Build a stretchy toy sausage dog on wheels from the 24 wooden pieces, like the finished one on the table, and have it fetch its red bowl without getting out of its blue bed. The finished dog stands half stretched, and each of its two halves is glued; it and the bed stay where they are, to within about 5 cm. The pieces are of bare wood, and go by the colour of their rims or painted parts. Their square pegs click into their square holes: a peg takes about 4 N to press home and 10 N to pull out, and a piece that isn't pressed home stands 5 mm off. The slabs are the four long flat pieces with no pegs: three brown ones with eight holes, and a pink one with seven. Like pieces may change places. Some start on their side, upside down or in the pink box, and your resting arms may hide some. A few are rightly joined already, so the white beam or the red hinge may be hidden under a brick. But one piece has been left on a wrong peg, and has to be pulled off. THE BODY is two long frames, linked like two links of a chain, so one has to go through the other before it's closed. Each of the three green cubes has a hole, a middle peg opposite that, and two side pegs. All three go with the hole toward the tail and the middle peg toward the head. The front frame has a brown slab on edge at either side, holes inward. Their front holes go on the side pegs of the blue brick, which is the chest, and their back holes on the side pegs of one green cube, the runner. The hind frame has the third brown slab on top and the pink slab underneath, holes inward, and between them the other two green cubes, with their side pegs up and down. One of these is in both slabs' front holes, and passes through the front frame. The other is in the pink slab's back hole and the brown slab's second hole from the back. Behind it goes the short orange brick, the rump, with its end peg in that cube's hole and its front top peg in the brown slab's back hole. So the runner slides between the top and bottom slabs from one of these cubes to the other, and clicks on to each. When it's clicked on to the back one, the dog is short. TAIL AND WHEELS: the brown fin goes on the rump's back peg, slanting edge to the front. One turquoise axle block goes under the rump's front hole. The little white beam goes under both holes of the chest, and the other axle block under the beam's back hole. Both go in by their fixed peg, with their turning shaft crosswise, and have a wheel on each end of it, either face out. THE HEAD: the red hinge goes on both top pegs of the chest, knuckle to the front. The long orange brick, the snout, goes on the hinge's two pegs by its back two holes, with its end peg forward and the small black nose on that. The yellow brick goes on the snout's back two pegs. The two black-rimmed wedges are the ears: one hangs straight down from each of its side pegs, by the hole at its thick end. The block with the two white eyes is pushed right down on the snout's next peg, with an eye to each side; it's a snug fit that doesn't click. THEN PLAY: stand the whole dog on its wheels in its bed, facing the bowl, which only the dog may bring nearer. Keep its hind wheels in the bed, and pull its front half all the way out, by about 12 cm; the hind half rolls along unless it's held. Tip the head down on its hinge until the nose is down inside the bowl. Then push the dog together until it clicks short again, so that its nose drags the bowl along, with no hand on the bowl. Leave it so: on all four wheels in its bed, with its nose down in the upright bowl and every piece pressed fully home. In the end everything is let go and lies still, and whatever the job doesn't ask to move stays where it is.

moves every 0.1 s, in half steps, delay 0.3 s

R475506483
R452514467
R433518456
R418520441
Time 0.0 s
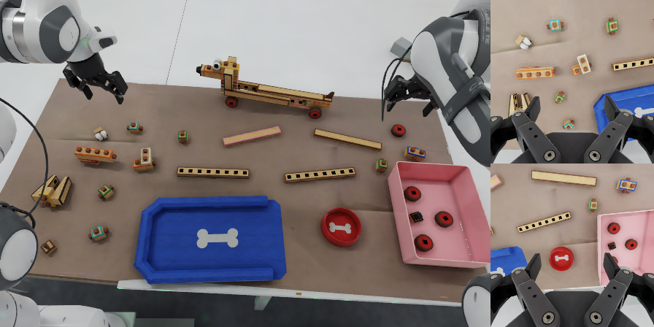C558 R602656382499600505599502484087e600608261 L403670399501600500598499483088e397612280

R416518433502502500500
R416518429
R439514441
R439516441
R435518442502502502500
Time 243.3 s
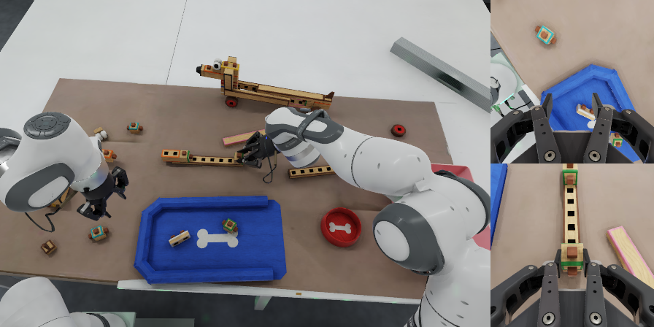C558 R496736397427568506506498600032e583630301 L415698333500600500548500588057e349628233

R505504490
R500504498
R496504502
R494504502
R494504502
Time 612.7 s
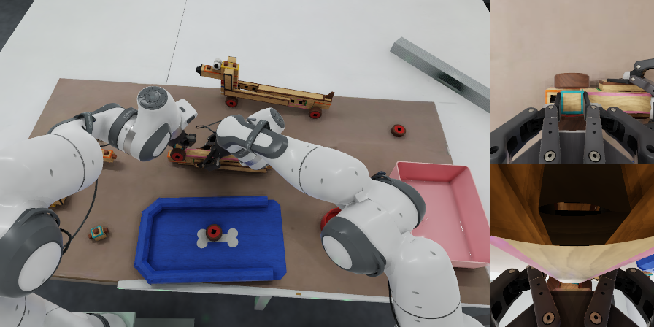C558 R461739398429570503495499400064e563644305 L444726401499597525600502496031e406614284

R498508500 L501512490500504494490
R498508500 L501512490500504494490
R498508500 L500504492500502498490
R498508500 L498494494500500500490
R498508500 L494482492
R498508500 L491470490
R498508500 L485456491
R498508500 L481442491
R498508500 L477432489
R498508500 L477430487
R498508500 L479440483
R498508500 L483454481
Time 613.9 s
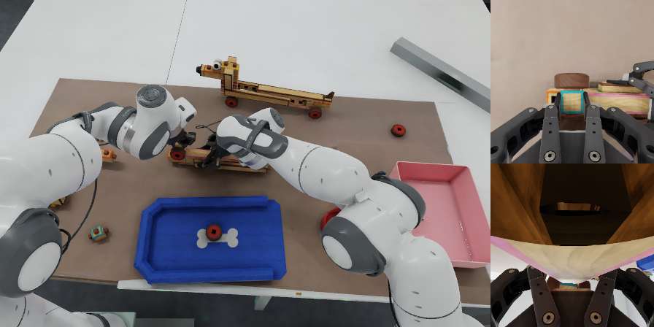C558 R461739398429570503495499400064e563644305 L444724402500597526600501497031e406614284

R498508500 L487466481
R498508500 L489472481
R498508500 L489474483
R498508500 L491476482
R498508500 L493480486
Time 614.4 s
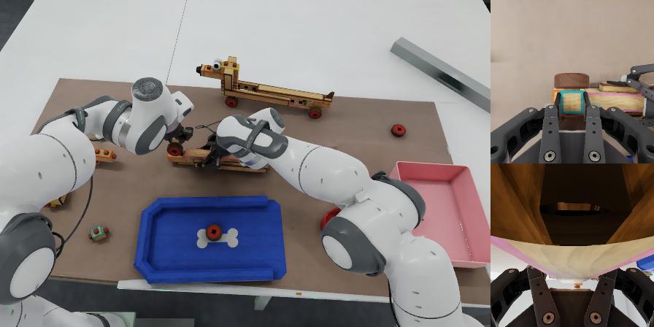C558 R461739398429570503495499400064e563644305 L443719402499597526600502498031e405613282

R498508500 L497490488
R498508500 L499502490
R498508500 L502508494
R498508500 L502510498
R498508500 L502506502
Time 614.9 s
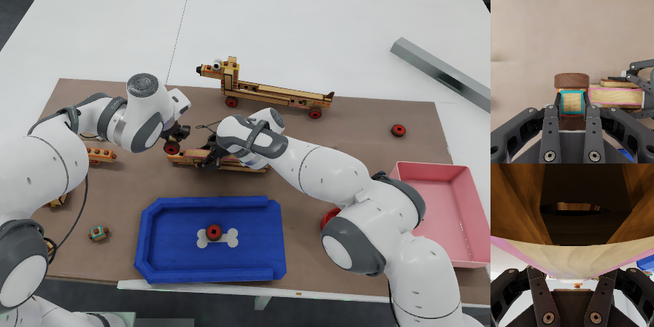C558 R461739398429570503495499400064e563644305 L441715401499597526600502496031e404612279

R498508500 L504502506
R498508500 L504500508
R498508500 L504500508
R498508500 L502500506
R498508500 L502502504
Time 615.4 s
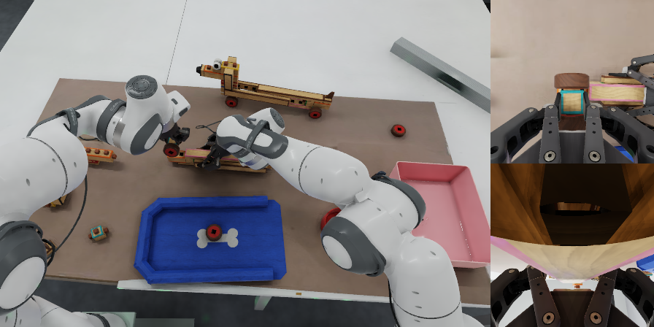C558 R461739398429570503495499400064e563644305 L441716399499597525600502496031e403612278

R498508500 L502502504
R498508500
R498508500
R498508500
R498508500
R498508500
R498508500
R498508500
R498508500
R498508500
R498508500
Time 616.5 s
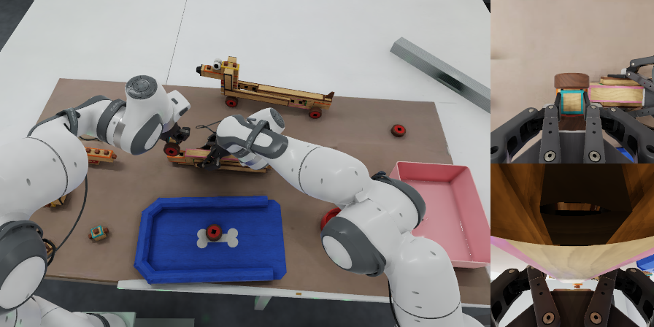C558 R461739398429570503495499400064e563644305 L441716400500597525600501496031e403612279

R498508500
R498508500
R498508500 L506514502501502510490
R498508500 L512528503503504518490
R498508500 L514538503503504524490
R498508500 L514530503503502520490
R498508500 L512526505505500518490
R498508500 L506520508505500516490
R498508500 L502516508505500516490
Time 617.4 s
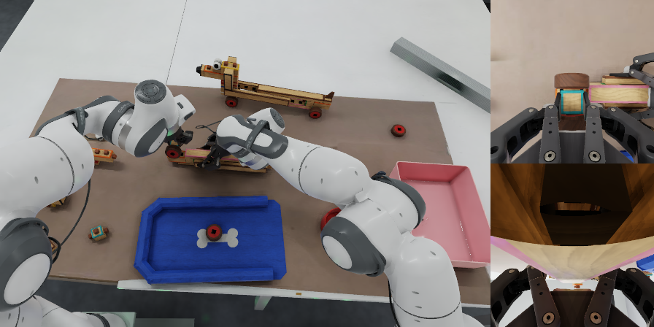C558 R461739398429570503495499400064e563644305 L443720399495597526600507493031e405612280

R498508500 L502512506505498514490
R498508500 L500506506505498512490
R498508500 L498502504504496508490
R498508500 L496502502504496508490
R498508500 L496502502504496506490
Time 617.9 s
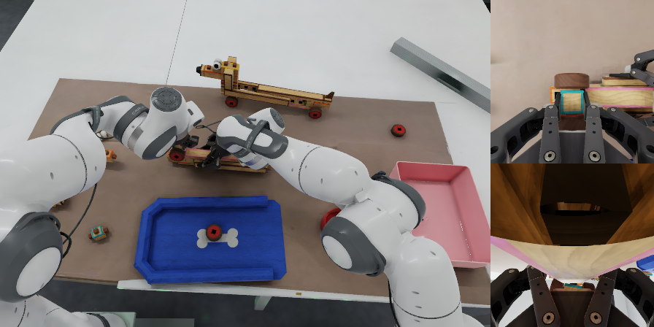C558 R461739398429570503495499400064e563644305 L445724400489596526599514491031e407614284

R498508500 L496504502504496506490
R498508500 L496508502504496506490
R498508500 L496508502504496506490
R498508500 L498508502504498506490
R498508500 L498508502504498506490
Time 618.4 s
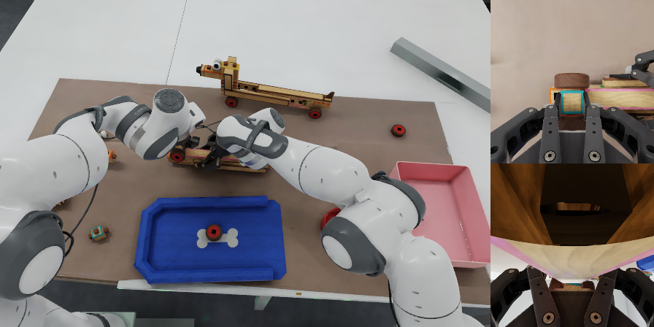C558 R461739398429570503495499400064e563644305 L445725400488596527599515491031e407614284

R498508500 L498506502504498504490
R498508500 L498506502504496504490
R498508500 L496506502504496504490
R498508500 L496506500504496504490
R498508500 L496506500504496504490
R498508500 L496506500504498504490
R498508500 L496506500
R498508500 L498506498
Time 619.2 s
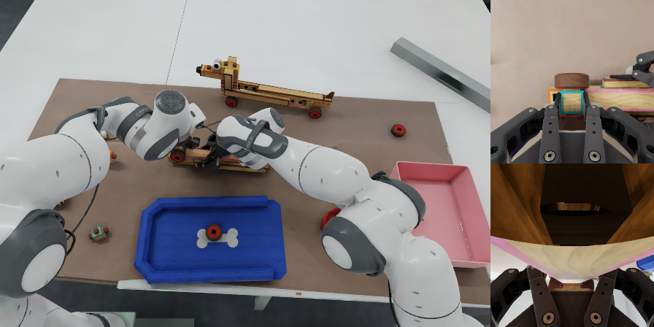C558 R461739398429570503495499400064e563644305 L445726400488596527598515492031e408614285

R498508500 L498506496
R498508500 L496506496
R498508500 L496506496
R498508500 L496506496
R498508500 L500506496
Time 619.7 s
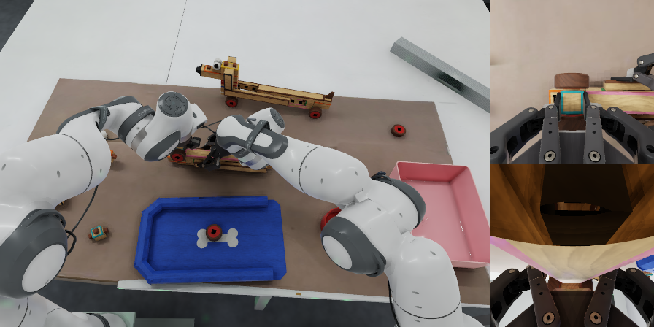C558 R461739398429570503495499400064e563644305 L445726401486595528598517493031e408614285

R498508500 L504506496
R498508500 L508506498
R498508500 L512504497498498496490
R498508500 L514504499498498492490
R498508500 L514504499497498488490
R498508500 L514504501501498484490
R498508500 L514504503503500482490
R498508500 L514504505507500480490
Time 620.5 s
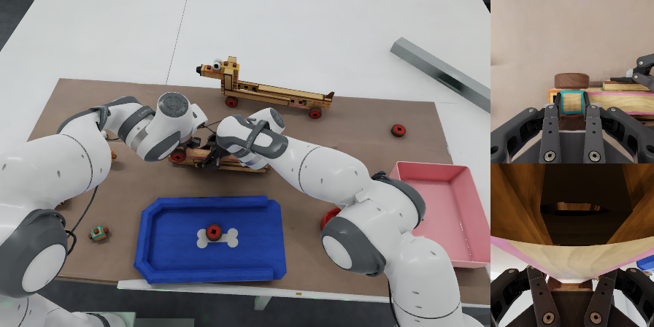C558 R461739398429570503495499400064e563644305 L445726401486595529598517493031e408614285

R498508500 L512504505509502479490
R498508500 L514504505511502479490
R498508500 L514506505511504481490
R498508500 L514506507509502485490
R498508500 L514506507505502488490
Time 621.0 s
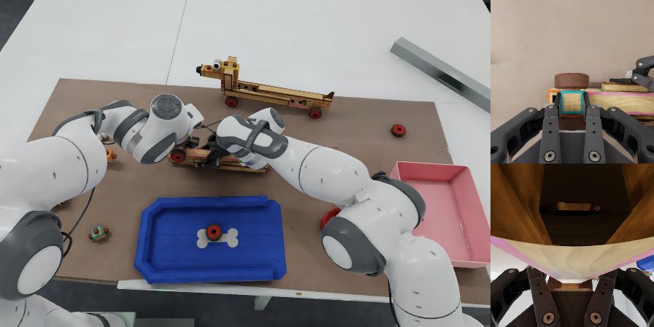C558 R461739398429570503495499400064e563644305 L445726401490595531599512495031e407614284

R498508500 L514506507503502490490
R498508500 L516506507502502492490
R498508500 L516506507502502492490
R498508500 L516506507502502492490
R498508500 L516506507502502492490
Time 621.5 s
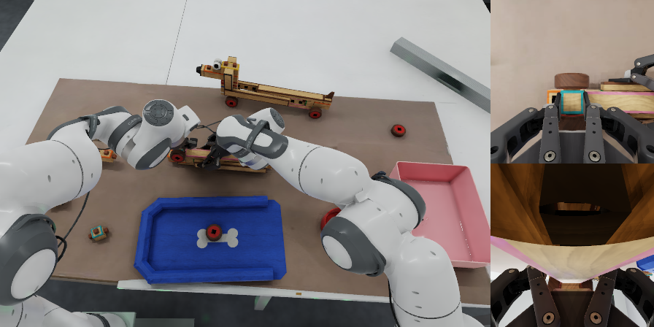C558 R461739398429570503495499400064e563644305 L444726400494594535600508495031e405613282

R498508500 L516506507502502492490
R498508500 L514506505501502490490
R498508500 L512506501503502488490
R498508500 L510506499505502486490
R498508500 L510506497505502486490
R498508500 L508508496507502486490
R498508500 L508508496507502486490
R498508500 L508508494507502486490
R498508500 L508508494507500488490
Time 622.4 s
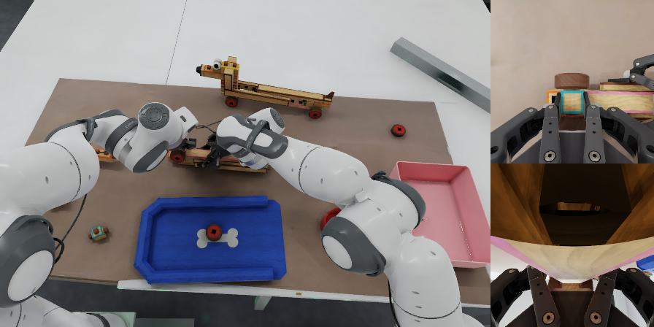C558 R461739398429570503495499400064e563644305 L444726400497593538600505495031e405613281

R498508500 L506510494505500490490
R498508500 L504510494503500490490
R498508500 L498508494504498494490
R498508500 L498502494506498496490
R498508500 L498498494
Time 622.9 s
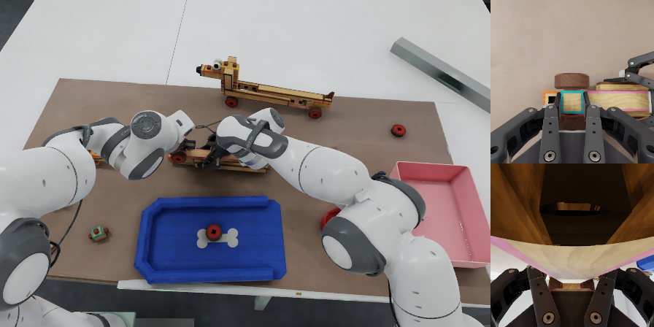C558 R461739398429570503495499400064e563644305 L445726400503590542600499494031e404612280

R498508500 L498496494
R498508500 L498496494
R498508500 L498494496
R498508500 L498494496
R498508500 L498494496
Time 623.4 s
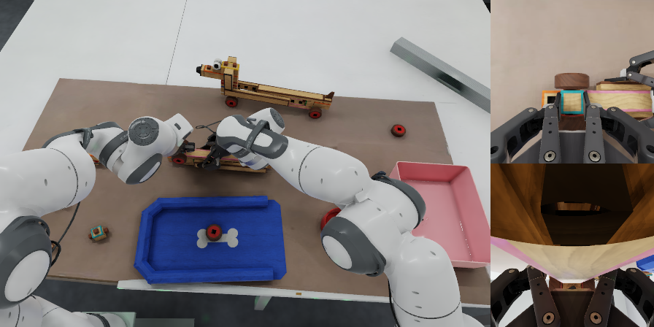C558 R461739398429570503495500400064e563644305 L445728400505589545600498494031e404612280

R498508500 L498494496
R498508500 L498494496
R498508500 L498496496
R498508500 L498496496
R498508500 L498498496
R498508500 L498500496
R498508500 L498500496
R498508500 L498500496
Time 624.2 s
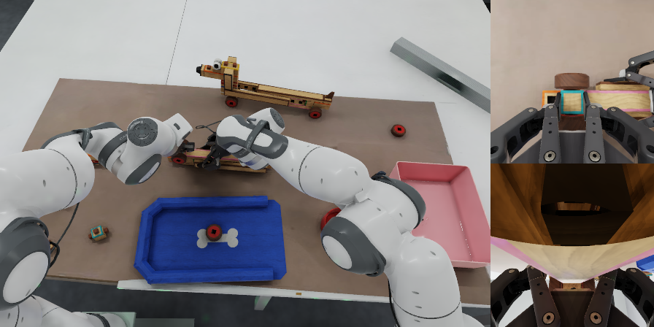C558 R461739398429570503495500400064e563644305 L445727399505589545600497495031e404612280

R498508500 L498500496
R498508500 L498500496
R498508500 L498500496
R498508502
R498508502
R500508502 L500502498496500502490
R500508502 L500504498494500504490
R500508502 L500508496492500506490
R500508502 L500510496492500506490
R500508504 L502512498490500507490
R500508504 L502514498490500505490
R500508504 L500516498490500505490
R500508504 L502518500490500505490
R500508504 L502518500492502502490
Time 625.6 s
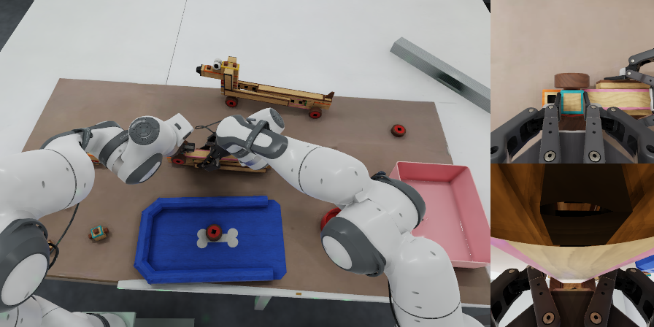C558 R461739397429570503496500400064e563644305 L445727398503590544600499495031e404612279

R500508506 L500520498494502500490
R502508506 L502520500494502500490
R502508506 L502520500494502500490
R502508506 L502520500494502500490
R502508506 L502520500494502500490
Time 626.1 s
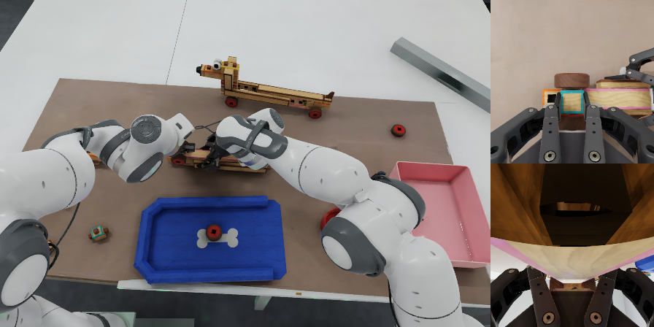C558 R461739397429570503496500400064e563644305 L445727398502590543600500495031e404612279

R502508506 L502520500494502500490
R502508506 L502520500494502502490
R502508506 L502520500494502502490
R502508506 L502520500494502502490
R502508506 L500520500496502500490
R502508506 L498522500
R502508506 L498522500
R502508506 L498522502496502498490
R502508506 L498522502
R502508506 L498522502496502496490
R502508506 L498522502
R502508506 L498522504
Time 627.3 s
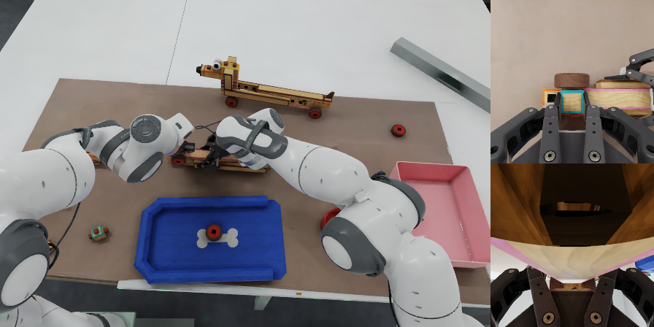C558 R461739397429570503496500400064e563644305 L445727398503591542600499495031e404612279

R502508506 L500522504498502500490
R502508506 L500522504
R502508506 L500522506
R502508506 L500522506
R502508506 L498522506
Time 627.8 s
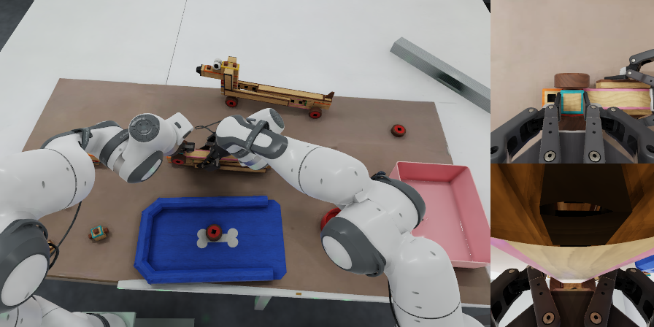C558 R461739397429570503496500400064e563644305 L445727398503591542600498495031e404612279

R502508506 L498522508498502498490
R502508506 L498522508
R502508506 L500522508
R502508506 L501522510
R502508506 L501522510
R502508506 L501522510
R502508506 L501522510
R502508506 L501522510
R502508506 L501522510
R502508506 L501522510
R502508506 L501522510
R502508506 L501522510
R502508506 L501522510
R502508506 L500510504498502500490
R502508506 L498500500500500500490
R502508506 L498500500500500500518
R502508506 L498500500500500500518
R502508506 L498500500500500500518
R502508506 L500500500500500500514
R502508506 L502492508
R502508506 L505488512
R502508506 L505488512
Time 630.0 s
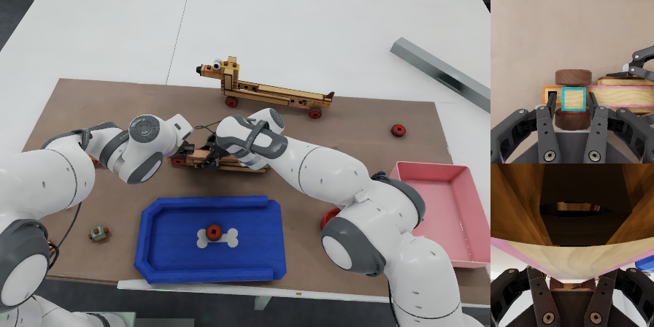C558 R461739397429570503496500400064e563644305 L444729397503591541600499496049e404612279

R502508506 L503490510
R502508506 L503494510
R502508506 L502498508
R502508506 L502500508
R502508506 L502480494
